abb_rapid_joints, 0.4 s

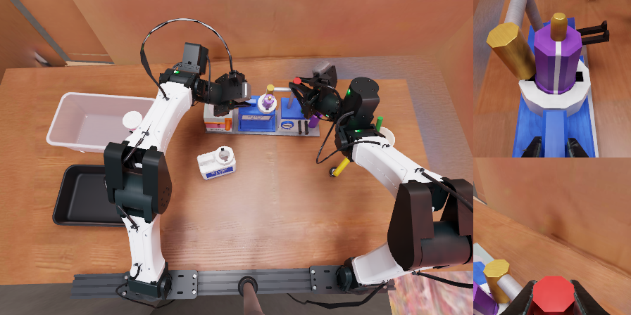R joints 3 102 59 30 -38 -8, 493 -127 220, 74 64 -18, 66 -75 0, 20. L joints -13 129 111 -44 52 74, 476 4 168, 10 -83 -54, -97 5 -25, 14. Camera 68 36 801, 35 0 -94, -3 -100 -1
T_ROB_R: MoveAbsJ [3.4,102.0,59.1,30.2,-37.8,-7.6], vmax, fine, tool0;
T_ROB_R: g_MoveTo 19.9;
T_ROB_L: MoveAbsJ [-12.8,128.8,110.7,-44.1,52.0,73.6], vmax, fine, tool0;
T_ROB_L: g_MoveTo 13.9;

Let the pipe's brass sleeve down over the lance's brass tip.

T_ROB_R: MoveAbsJ [3.3,101.2,58.9,30.7,-38.3,-7.2], vmax, fine, tool0;
T_ROB_R: g_MoveTo 14.6;
T_ROB_L: MoveAbsJ [-12.1,130.9,113.1,-43.8,54.2,75.0], vmax, fine, tool0;
T_ROB_L: g_MoveTo 0.4;
